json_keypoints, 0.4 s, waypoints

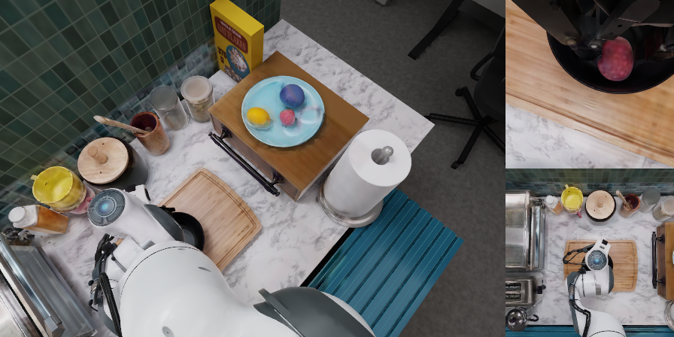R 492 24 59, 0 0 -100, -34 94 0, 45. Camera 226 -72 943, 25 -25 -93, -72 -69 0
{"arm": {"points": [492.4, 24.7, 179.3, 503.1, -6.4, 59.3, 481.1, 55.1, 59.2]}}

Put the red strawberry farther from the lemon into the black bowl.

{"arm": {"points": [492.1, 24.4, 179.3, 505.5, -12.0, 59.3, 478.7, 60.7, 59.3]}}
